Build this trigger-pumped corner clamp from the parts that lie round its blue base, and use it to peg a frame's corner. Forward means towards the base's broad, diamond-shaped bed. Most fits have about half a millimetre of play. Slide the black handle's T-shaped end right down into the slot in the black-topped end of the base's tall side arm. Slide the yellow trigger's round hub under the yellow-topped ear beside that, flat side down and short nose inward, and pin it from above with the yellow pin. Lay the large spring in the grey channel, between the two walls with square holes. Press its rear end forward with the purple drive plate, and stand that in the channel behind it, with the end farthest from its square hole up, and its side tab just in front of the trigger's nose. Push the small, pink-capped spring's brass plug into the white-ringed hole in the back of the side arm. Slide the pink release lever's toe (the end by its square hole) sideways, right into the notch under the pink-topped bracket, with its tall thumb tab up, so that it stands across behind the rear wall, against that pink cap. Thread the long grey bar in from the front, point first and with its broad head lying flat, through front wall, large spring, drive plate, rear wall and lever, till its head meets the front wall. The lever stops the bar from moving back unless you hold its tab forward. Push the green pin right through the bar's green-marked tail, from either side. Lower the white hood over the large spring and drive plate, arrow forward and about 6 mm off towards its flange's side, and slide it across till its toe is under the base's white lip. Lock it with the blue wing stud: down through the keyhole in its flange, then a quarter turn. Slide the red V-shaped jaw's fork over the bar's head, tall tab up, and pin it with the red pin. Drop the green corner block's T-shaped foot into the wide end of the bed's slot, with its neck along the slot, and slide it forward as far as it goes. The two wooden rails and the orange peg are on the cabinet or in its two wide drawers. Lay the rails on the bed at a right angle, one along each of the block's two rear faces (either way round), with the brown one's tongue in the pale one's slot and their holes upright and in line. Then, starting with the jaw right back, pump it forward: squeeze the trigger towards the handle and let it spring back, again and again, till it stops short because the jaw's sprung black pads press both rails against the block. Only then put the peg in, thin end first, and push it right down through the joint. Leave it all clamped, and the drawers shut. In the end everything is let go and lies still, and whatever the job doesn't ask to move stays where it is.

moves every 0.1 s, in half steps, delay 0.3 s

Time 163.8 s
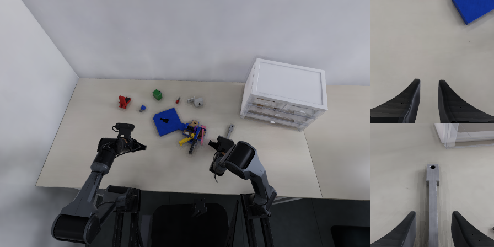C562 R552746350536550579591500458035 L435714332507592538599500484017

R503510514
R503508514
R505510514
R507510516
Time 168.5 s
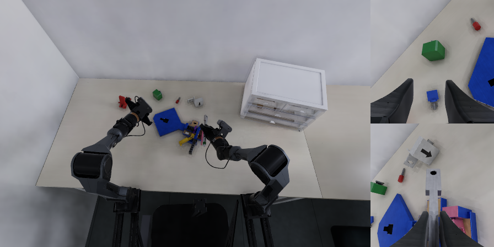C562 R522730362474553581567570476010 L444713385521555581563555446031

R492432470479494527491 L580516502514550491505
R509434474481500521491 L580518492511548489500
R533444486483512511491 L577518482509548488500
R550452497486520505491 L573518474509548486500
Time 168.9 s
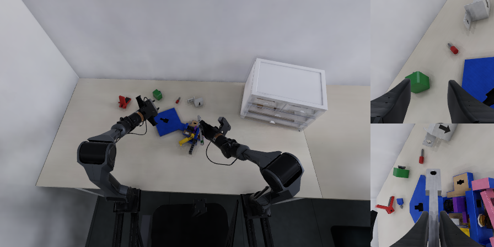C562 R515720358455554571550581470010 L459716388546548575545560434037

R559468509484524499491 L568518466507550484505
R559482517482526497491 L566518461505550484505
R553504525478528493491 L560516453503548482505
R550518530474528491491 L555516447501548480500
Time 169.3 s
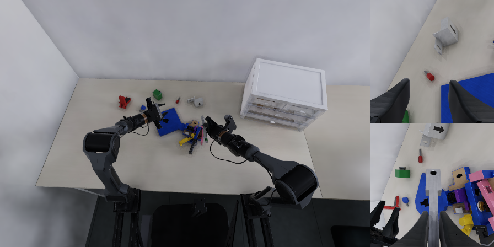C562 R519713355455559567544580459010 L470720385565543563533559426039

R533540524466524492491 L536508464501532484500
R523558515460516492491 L519500483503516490500
R502562502456508498491 L506496498504506494500
R488560495454502504491 L502496502
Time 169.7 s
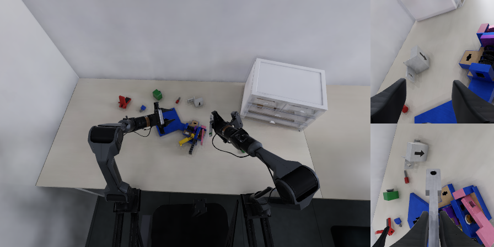C562 R529715360470570564539571441010 L481724377584535541516557419046

R467550490455496514491 L500496504
R455540488457490520491 L500496504
R443526489461486528491 L500498504
R433514491466484534491
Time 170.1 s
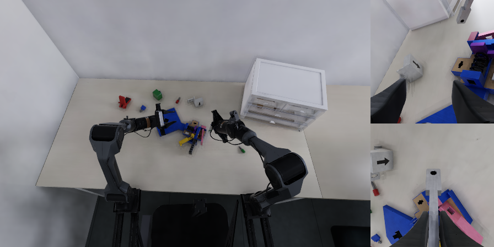C562 R530726360474585546535552422010 L482724375587532538514557419046

R428500496474482537491
R414488500480478543490
R396470505488476549490
R385454514495476554490
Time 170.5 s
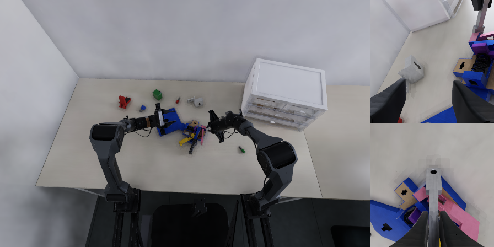C562 R525732360462589524532537413010 L482724375587531537514557419046

R379440526505478560490
R380422540513480563491
R386406550523482561490
R400404545528486547490
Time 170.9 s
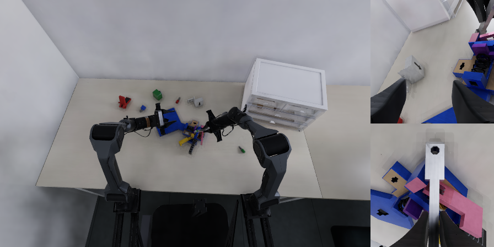C562 R520735359446584510531531410010 L482724375588531537515557419046

R404394541532486544490
R406390533530484545491
R415398520528484539491
R423406512522486537490
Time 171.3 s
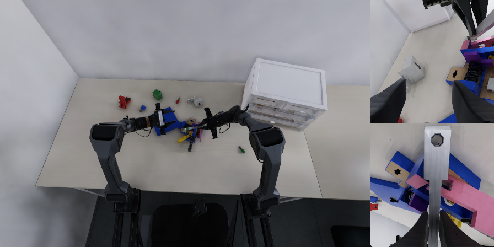C562 R513735364429570507524534409010 L482724375588531537515557419046

R456446500511490525490
R476460505509492522490
R482464509507494520491
R484466509507496518491
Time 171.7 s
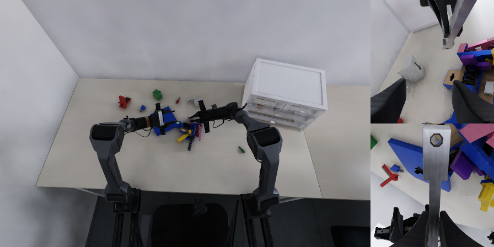C562 R502724370418556512521549415010 L482724375588531537515557419046

R484464509507496518491
R484464509509496518491
R486466507507496516491
R490472503505496514491
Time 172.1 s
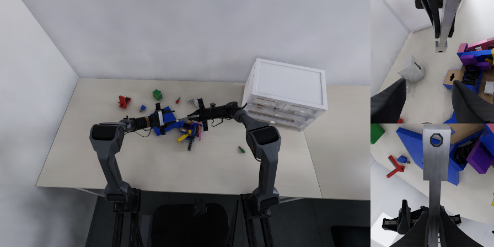C562 R499721371414549512519553417010 L482724375588531537515557419046

R492474498505498510490
R494476496504496508491
R494478496504496508491
R494478496504496508491
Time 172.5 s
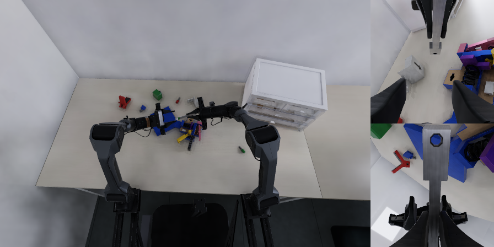C562 R498720373411545513516555418010 L482724375588531537515557419046

R494480498502498506491
R496486498
R498490500
R498492500
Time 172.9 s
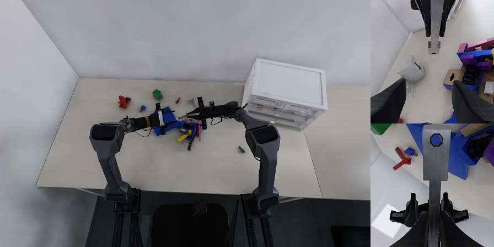C562 R498719373411543512516556419010 L482724375588531537515557419046

R498492500
R500494500
R500496500
hold
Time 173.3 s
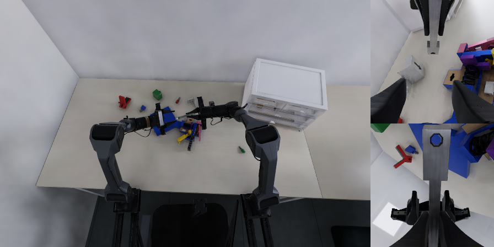C562 R497718373410542512515556419010 L482724375588531537515557419046

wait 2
L514504505
L526508509
L522508509
L526508509
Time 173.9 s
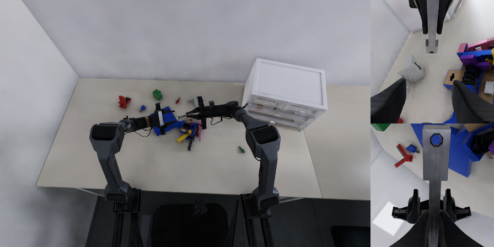C562 R497717373410542512515557419010 L482724375588531537515557419046

L525510511
L521508511
L518508509
L516508509
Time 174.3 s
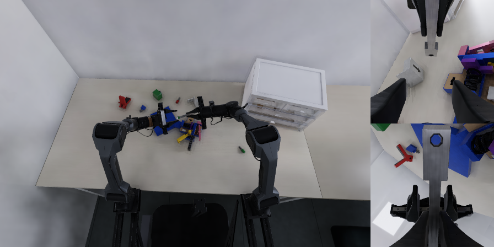C562 R497717373410542512515557419010 L486725377588530537514557419046

L516508509
L516506509
L518506509
L518506509
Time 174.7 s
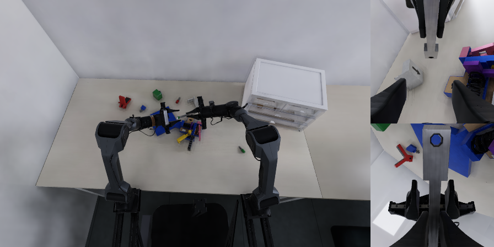C562 R497717373410542512515557419010 L488726378588530537514557419046

L514506507
L508504504
L504504502
L504502502
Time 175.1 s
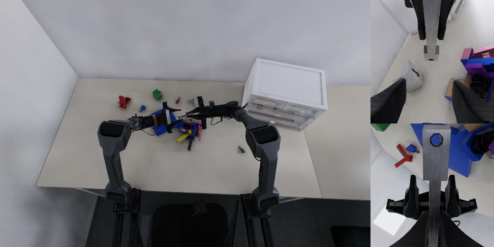C562 R497717373410542512515557419010 L491727379588530537514557419046

L504502502
L504502502
hold
hold
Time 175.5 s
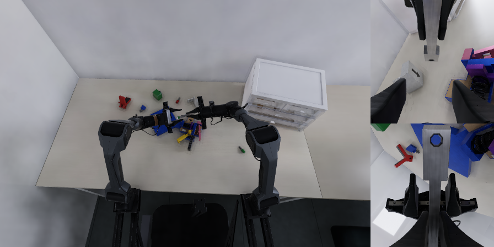C562 R497717373410542512515557419010 L491727379588530537514557419046

hold
L500500500500500500463
L500500500500500500463
L500500500500500500478
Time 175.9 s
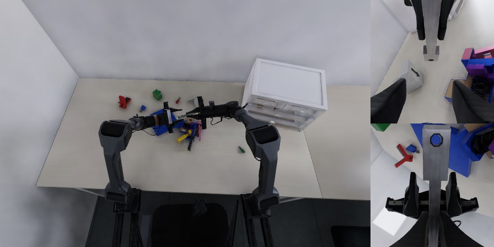C562 R497717373410542512515557419010 L492727379587531538515557419046

hold
hold
hold
hold
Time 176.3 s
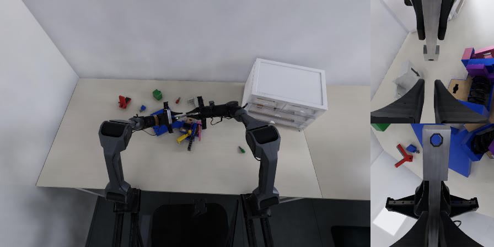C562 R497717373410542512515557419010 L492727379587531538515557419009

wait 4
R483504477508488494491
R468508454513474487491
R457510436519464481491 L480494493
R452514428521460479491 L461488486
R456516428523460479491 L450488495504492508500
R462516430525460479491 L446488507509486514500
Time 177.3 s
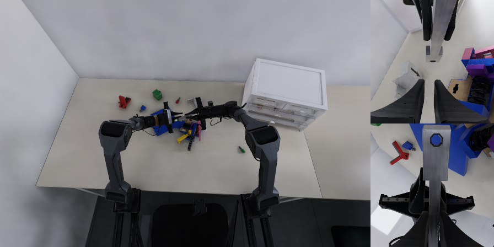C562 R496717371410543510519558421010 L492727379587531538515557419009

R468516432525460479491 L447494527513478521500
R471516435525460479491 L444502541513472527500
R475516437527460479491 L436506547512468529505
R477516439527460481491 L430506548512466531505
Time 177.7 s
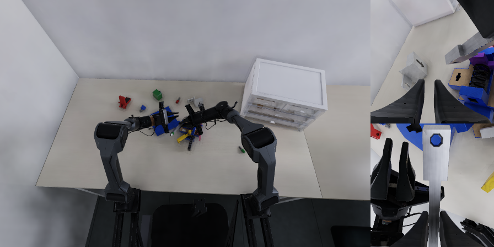C562 R489719359415552495542562434010 L486726379585533541515559420009

R481514441527460481491 L426506540508466534505
R483514445527460483491 L422506534506466534500
R485514449529460483491 L419506526502466534500
R487512449529460483491 L417506520500466534500
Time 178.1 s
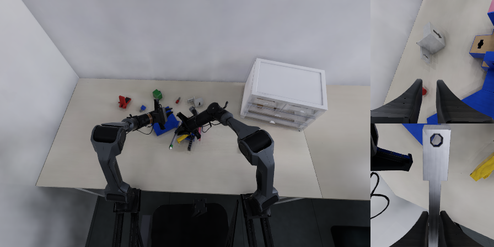C562 R484721349423562485561564454010 L477727387572542556516567428013

R489514450529460483491 L414506510496466534505
R492516454529462483491 L412508502492466534505
R496522456527460483491 L411510488488468535505
R498528456527460481491 L415512478484470533500
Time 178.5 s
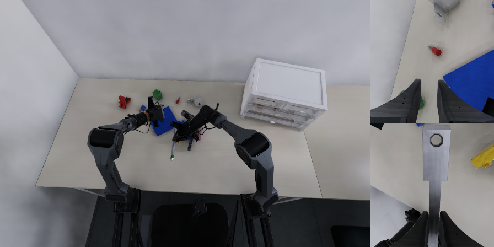C562 R481722339435573478576562480010 L463729393548554569515573433017

R500534456525460481491 L418512462480472531500
R502540456523460479491 L421514452475474529500
R506544458523460479491 L429516440469478528505
R508548460523460479491 L436516429465480526505
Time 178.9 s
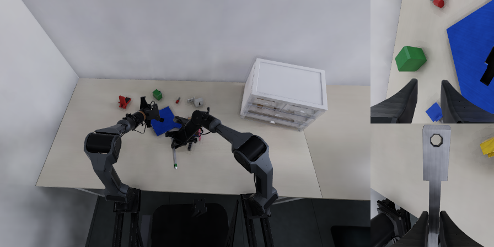C562 R480725331448582475583555505010 L448730392523566572513571431023

R509538474515470485491 L459510446475486515500
R509542478515472483491 L467510438473490511500
R513548475515470481491 L470512427468490510500
R511544481513474483491 L477510437472494509500
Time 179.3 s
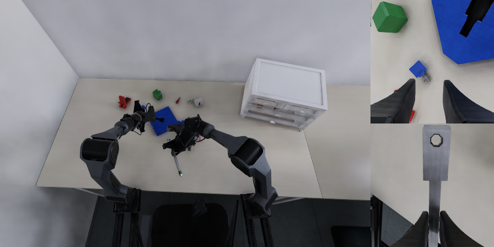C562 R481730324462589475585545529010 L437732383504578562512561422027

R511542477513472483491 L482510429470494508505
R511544477515468483491 L486508419466496506505
R511540481513472485491 L488506427470496504500
R511540481513470485491 L496506420468500502500
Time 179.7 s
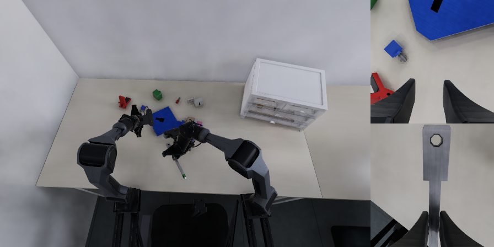C562 R482734320472593477583536544010 L433733373497587549514549414029

R513540479515468483491 L502506414466500498500
R513538483513472485491 L504504422470502498500
R513538483515470485491 L510500417468504496506
R513540485515470483491 L514498415468506494505
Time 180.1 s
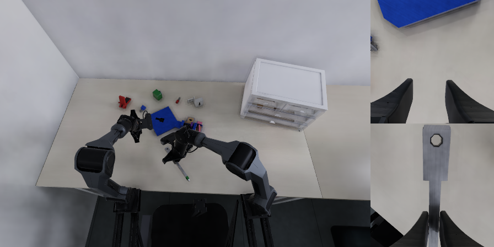C562 R483737317481596480577527557010 L432734362495594534515534407032

R513538487513472485491 L514496421470506494500
R513536487513474485491 L516496427472506493500
R511532489511476487491 L515494437476506493500
R510530492509478490491 L513494443480506493500
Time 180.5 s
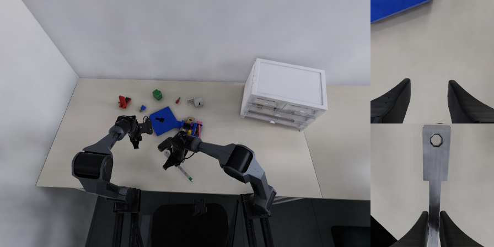C562 R484740314490598485569518570010 L434734350498598518514518403037

R510528494507480490491 L511496449484506495500
R510526495508484492491 L510496457486504495500
R510526495506486492491 L508498464488504497500
R508524496504488494491 L505498472490504499500
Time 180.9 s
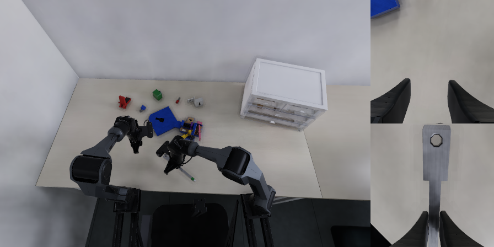C562 R484742312496599489562511578010 L437732342503600507512506401037

R508528496506486492491 L501500480494502498500
R510532494508482492491 L497500484
R510536494509480490491 L497500488
R508536494509478490491 L495500488
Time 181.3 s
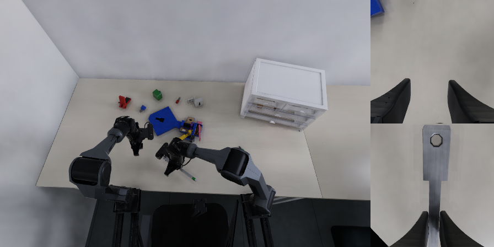C562 R485743312499600492558508581010 L438732338505600502511501401037

R508532496508484492491 L495500488
R506526498504490496491 L497500490
R506520500502494498491 L498500494
R504520502502494498491
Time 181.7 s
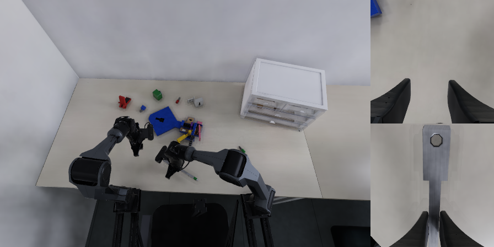C562 R486745311503600495551502586010 L439732338506600501510500401037

R504518502502494498491
R502518502502494498491
R502516502
R502512500
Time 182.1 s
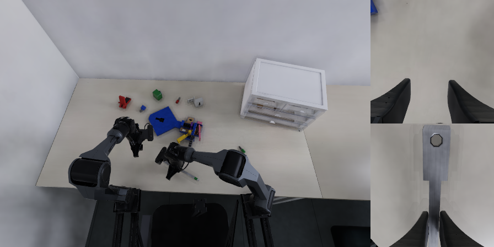C562 R486746310504600496550502587010 L438732337505600500510500401037

R502506500
hold
hold
hold
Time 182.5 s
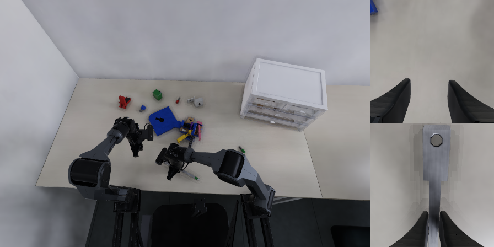C562 R487748311505600496548501588010 L438732337505600500510500401037

R498506500
R498510500
R498512500
R498514500
R498516500502500502491
R498514500
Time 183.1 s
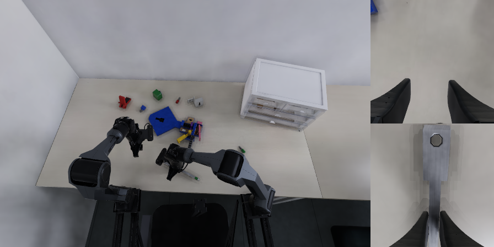C562 R486749311505600496548501588010 L438732337505600500510500401037

R498510500
R498504500
hold
hold
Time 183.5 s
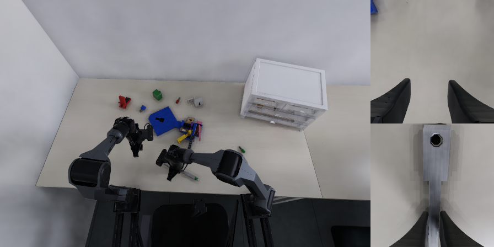C562 R486751311505600497547500588010 L438732337505600500510500401037

R500502500500500500514
R500502500500500500513
R500502500500500500510
hold
hold
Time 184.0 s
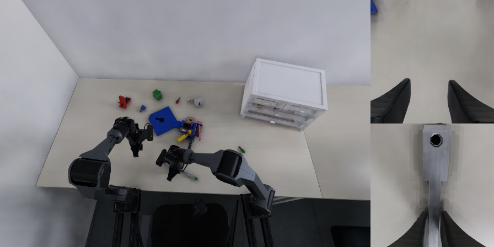C562 R486752311505600497547500588017 L438732337505600500510500401037

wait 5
L528506491500514500500
L557512483502528500500
L557512485502528500500
L563514481504530500500
L569516478506534498500
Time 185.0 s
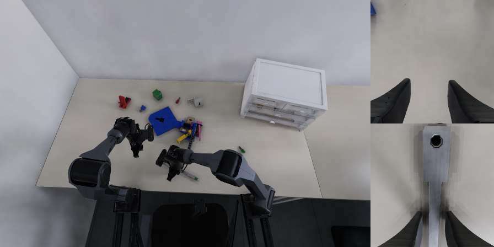C562 R486752311505600497547500588022 L440732336505600499507499400037

L559516481504528498500
L559516475504530498500
L541510484504520500500
L526508491502512500500
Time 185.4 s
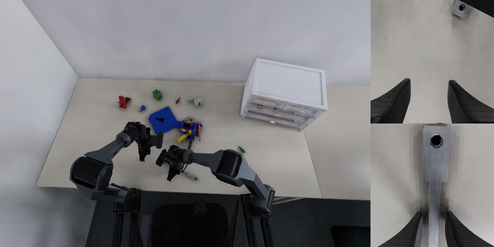C562 R486752311505600497547500588022 L450734331505600499489500401037

L512506499
L506504504
L504504504
L504504504
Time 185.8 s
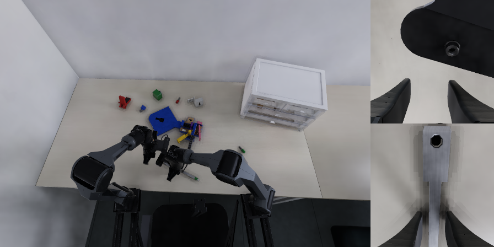C562 R486752311505600497547500588022 L455735329506600499478501402037

L504504504
L502504502
hold
hold
hold
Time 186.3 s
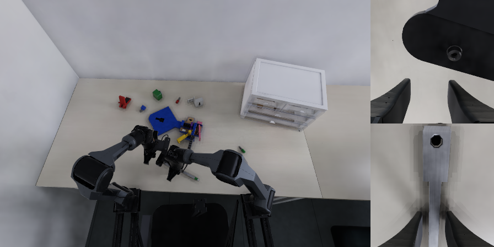C562 R486752311505600497547500588022 L456735329506600500478501403037

L470494506
L442488509
L430484510
L422480508
L418478504
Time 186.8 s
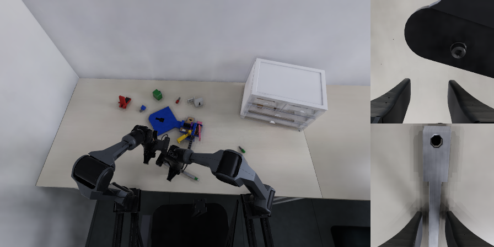C562 R486752311505600497547500588022 L454736330506600500478502402037

L424480502
R498482502 L424480502
R498466502 L422478504
R496458504 L428476506
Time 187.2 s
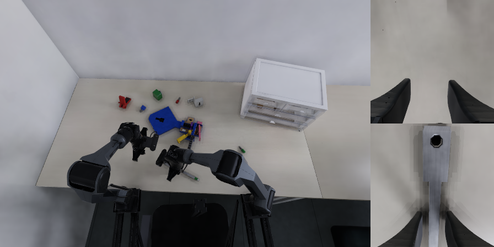C562 R486752311505600497547500588022 L443733333506600501479502402037

R493446522504510504500 L456480506
R490440541506518508500 L480484503
R493442562508532510500 L496488502
R496446582511542511500 L500488500
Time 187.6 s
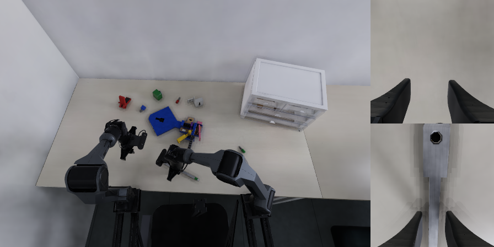C562 R486750311506600497547500588022 L429731333506600500478501402037

R497460562508532508500 L500488502
R499460564508532510500 L500490502
R504458572508536510500 L500492500
R501464556506530510500 L500496500
